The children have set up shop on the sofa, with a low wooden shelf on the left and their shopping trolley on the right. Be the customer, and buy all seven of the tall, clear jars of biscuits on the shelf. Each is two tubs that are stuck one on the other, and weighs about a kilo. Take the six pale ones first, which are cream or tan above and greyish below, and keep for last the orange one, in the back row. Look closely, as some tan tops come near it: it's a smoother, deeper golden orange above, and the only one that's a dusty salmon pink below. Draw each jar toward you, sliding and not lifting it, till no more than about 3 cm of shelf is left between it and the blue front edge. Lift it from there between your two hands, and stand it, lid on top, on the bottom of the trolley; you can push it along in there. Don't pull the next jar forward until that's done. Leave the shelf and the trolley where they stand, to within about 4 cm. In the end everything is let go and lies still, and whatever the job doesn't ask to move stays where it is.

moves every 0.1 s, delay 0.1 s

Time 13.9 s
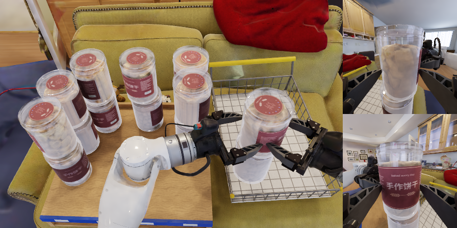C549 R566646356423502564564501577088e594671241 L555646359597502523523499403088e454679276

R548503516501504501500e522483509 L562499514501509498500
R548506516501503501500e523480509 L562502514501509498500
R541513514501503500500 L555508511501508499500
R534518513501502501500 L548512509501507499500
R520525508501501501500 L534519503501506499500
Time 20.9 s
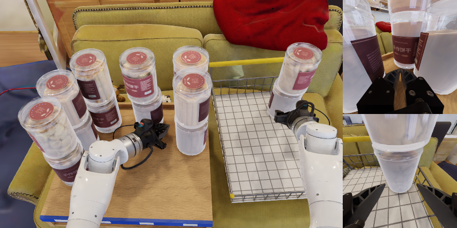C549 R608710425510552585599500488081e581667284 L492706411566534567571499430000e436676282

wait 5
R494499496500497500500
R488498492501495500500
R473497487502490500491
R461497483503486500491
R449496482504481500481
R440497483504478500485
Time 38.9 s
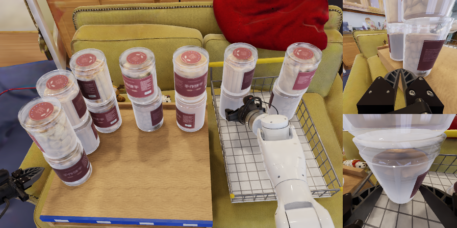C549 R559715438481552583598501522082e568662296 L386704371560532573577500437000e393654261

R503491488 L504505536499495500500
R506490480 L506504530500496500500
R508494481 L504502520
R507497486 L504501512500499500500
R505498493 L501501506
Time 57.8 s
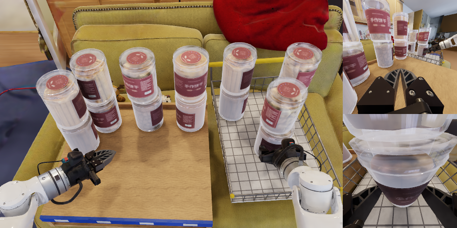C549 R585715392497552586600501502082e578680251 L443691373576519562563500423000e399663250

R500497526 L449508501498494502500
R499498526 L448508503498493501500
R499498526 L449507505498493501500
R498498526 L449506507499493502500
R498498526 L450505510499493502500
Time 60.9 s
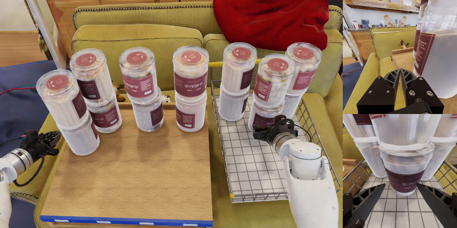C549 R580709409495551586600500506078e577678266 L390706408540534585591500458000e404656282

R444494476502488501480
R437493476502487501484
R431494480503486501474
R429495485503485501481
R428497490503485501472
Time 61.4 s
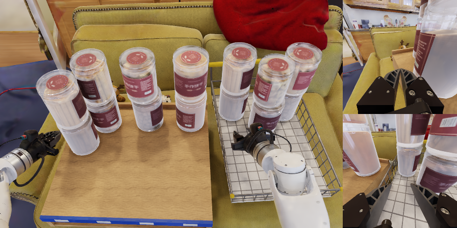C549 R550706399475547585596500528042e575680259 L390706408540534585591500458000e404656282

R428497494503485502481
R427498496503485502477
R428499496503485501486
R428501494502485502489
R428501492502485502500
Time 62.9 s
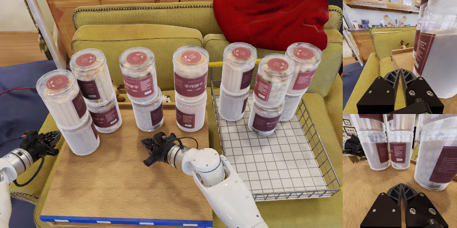C549 R466707393427535559563500577000e556678278 L390706408540534585591500458000e404656282

R496498499
R496499499
R497499499
R498499499
hold
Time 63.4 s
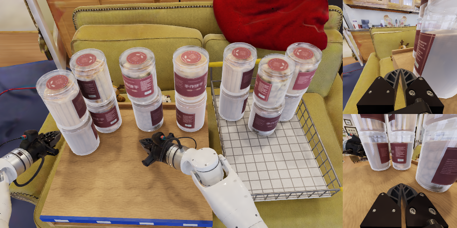C549 R466707393427535559563500578000e555678278 L390706408540534585591500458000e404656283

hold
L506500502
L511501504500501500500
L521500507501504500500
L526499509501505500500
L527497506501505500500
L526497501500505501500
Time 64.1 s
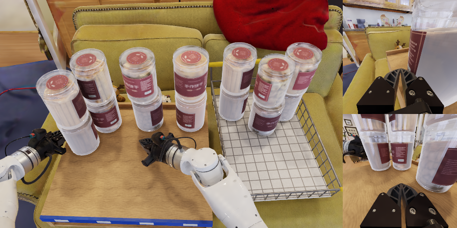C549 R465707393427535559563500578000e555678278 L399707410544534583588499453000e406657283

L527499497500507501500
L532500495500510500500
L537501495500513500500
L539500495500514500500
L538499495500512500500
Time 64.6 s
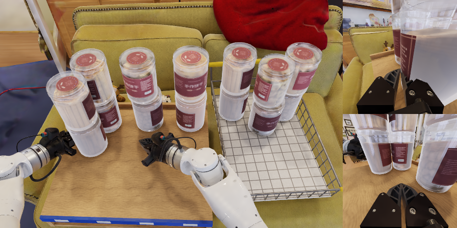C549 R465707393427535559563500578000e555678278 L413707407557535575579500439000e407658284

L538499493500511500500
L539499490500512499500
L539501488500513499500
L537501487500511500500
L534500486500509500500
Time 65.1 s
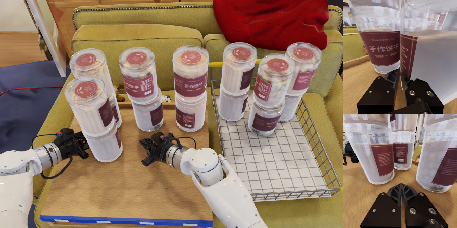C549 R465707393427535559563500578000e555678278 L430706403570534563567499426000e409659284

L534501482500506500500
L534503480500503500500
L533503477
L532503476
R498500498 L527503479500500500500e505517470
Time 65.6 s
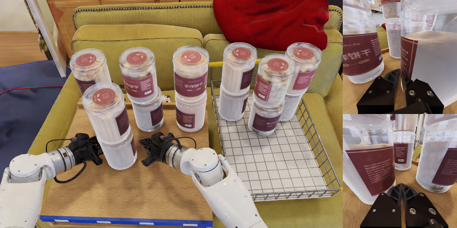C549 R465707393427535559563500578000e555678278 L444706394572534561564500424000e408666273

R496500496 L522503482500498500500e506515472
R497501487 L516502483
R499503480 L513501481499499500500
R506504470500499500500 L511501472
R510504460 L513501462500500500500
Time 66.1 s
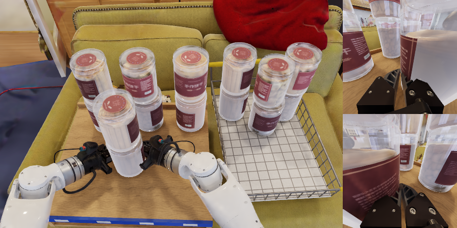C549 R465705387427533559563499578000e558680272 L450706386569534564568500427000e408670259

R512505454499497500500 L514502456
R514504453498497500500 L515503452499500500500
R514504456 L515503453499499500500
R514503458 L514503455e509499454
R513504462499499500500 L514503459e510499460
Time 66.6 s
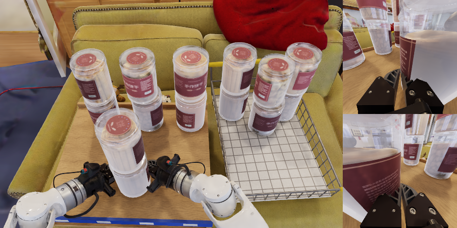C549 R471706366425534557560499580000e567683256 L455706365567534566570501428000e408670238

R512504466 L512502464499500499500
R511503472499498500500 L511501470
R510502475 L510501473500500499500
R512500481500498501500 L504498479
R514498486 L499496482501501499500
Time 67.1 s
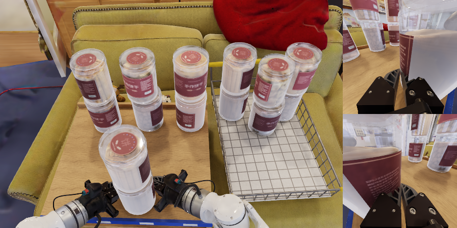C549 R476706353423533555558500582000e575682245 L458707352567534566570500429000e410668224

R522486489501497503514e515494486 L488482484503503497514
R528474489503496505506 L481472482504505495506
R529461486504495506539 L480459478506507495540
R524453479505493508535 L483451475507508494535
R511444477506491510540 L495443476508509492540
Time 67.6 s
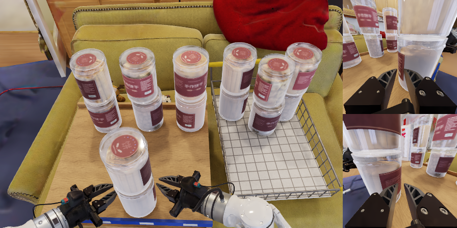C549 R486689344415521548549500587037e583678239 L451690341576522561563499422036e409664219

R502444478505491510540 L505441479508509491540
R493443484505492511539 L512442486508509491539e502503502
R490445490505492510522 L514443492507508491523e500506508
R491458497504495508507 L511455500506506493507
R494470503503497505500e491506512 L509470502504504496500
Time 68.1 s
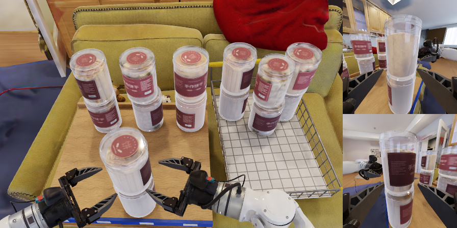C549 R482663337407502536536500593087e586677239 L455663335586502551551499414087e408663218

R497487502 L505485503502502499500
R500495503 L503494501
R501501502 L501498501
R501501501
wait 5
R498500502 L502499501
R495500503 L505499503
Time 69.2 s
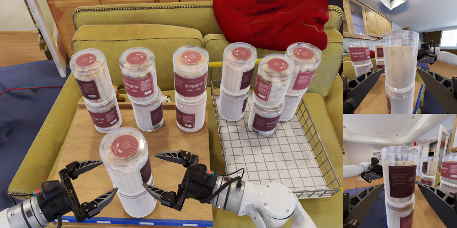C549 R481659337406500535535500594087e583678242 L456659335587500549549500413087e407663221

R489500505 L510500507
R485500507 L513500509
R484499505 L515500507
R484499503 L515499505
R487497499 L512497502
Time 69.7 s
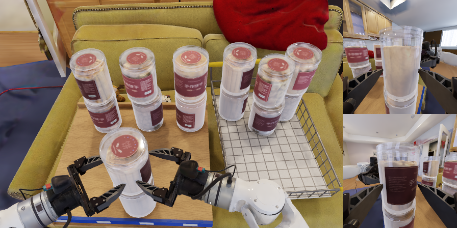C549 R475659340406500535535500594087e580680246 L462659339587500549549500413087e407664223

R490495497 L510495499
R492485495 L508486496
R492476494 L508477495
R493464493 L509465494502502498500
R494459493501498502500 L509460494502503499500
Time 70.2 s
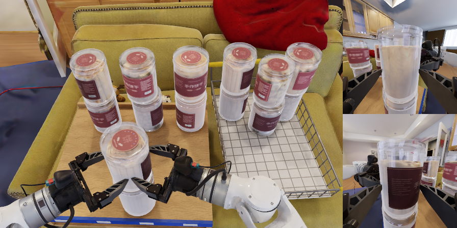C549 R474654341407502537537501593088e579680249 L463654340585502552552498415088e406664223

R494465492502498502500 L509466493503503499500
R494473492502497502500 L509474493503503499500
R494484492501497502500 L509485493502503499500
R494488492502498502500 L509489494502504499500
R495492492501498502500 L509493493502504499500
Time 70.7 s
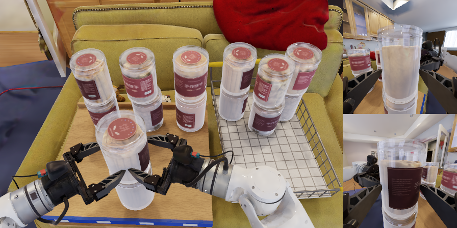C549 R474646341407502538538500593088e578680253 L462645340585501552552499415088e405663224

R495493492501497502500 L509494493501503499500
R494493492501497502500 L509494493501503499500
R494493492501497502500 L509494493501503499500
R494493491501497502500 L509494493501503499500
R494493491501497502500 L509494493501503499500
R494493491501497502500 L509494493502503499500
R494493491501497501500 L509494493502503499500
R494493491501497501500 L509494493501503499500
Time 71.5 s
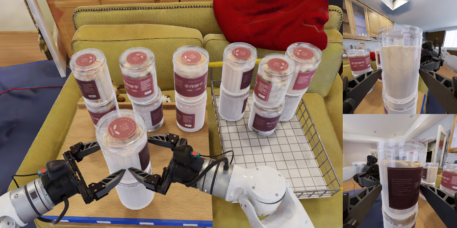C549 R474646341407502538538500593088e578680253 L463645340585501552552499415088e405663224

R494493491501497502500 L509494493501504499500
R494493491501497502500 L509494492501504499500
R494493491501497502500 L509494492501503499500
R494493491501497502500 L509495492501503499500
R494493491501497502500 L509495493501503499500
R494494492501497502500 L509495493501504499500
R494494492501497502500 L509495493501504499500
R494493491501497501500 L509495493501503499500
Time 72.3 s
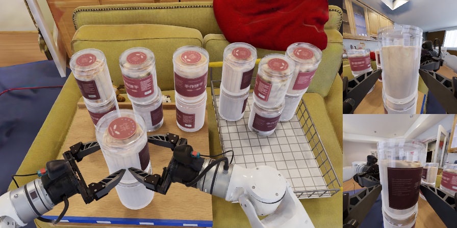C549 R474646341407502537538500593088e578680253 L463645341585501552552499415088e405663224

R494493491501497501500 L509494492501503499500
R494493491501497502500 L509494492501503499500
R499493492501498502500 L514495494502504499500
R504493494 L519495495501505499500
R518493497501500502500 L532495499501506499500
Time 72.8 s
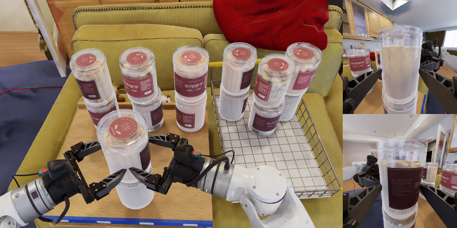C549 R476646342408502538538501592088e579680251 L464645341586501552552499414088e405664226

R529493499501501502500 L543494501501507499500
R539493502501502501500 L554495504501508499500
R546492504502503501500 L560494506502509500500
R550492505502503501500 L565494507502510500500
R551493505501503502500 L566494507501510499500e510516544
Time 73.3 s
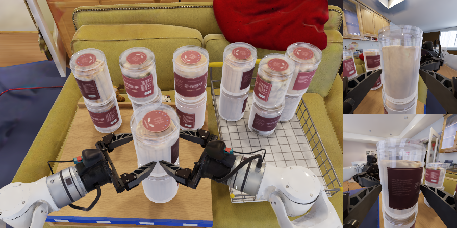C549 R499646346411502546546501589088e586677244 L487645347590501545545499410088e405667239

R552493505501503502500 L566494506501510499500e517519546
R552492505502504502500 L567493507501509498500
R551493506502504501500 L567493507501509498500
R551494507502503501500 L566493507501509498500
R551493507502503501500e506496498 L566493507501509498500
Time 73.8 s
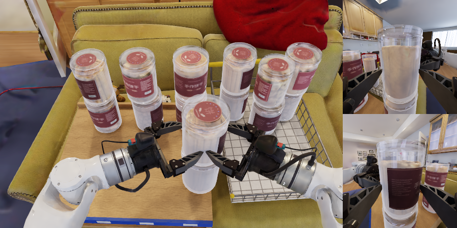C549 R528646352416502555555501584088e592672238 L517646353594501535535499406088e414673261

R551493507501503501500e505496500 L566492507501510498500
R550494508501503501500 L565492507501510499500
R550494508502503501500 L565491507501509498500
R550496508502504501500 L565493507501509498500e546499537
R550498509502504500500 L565495507501509498500e548496534
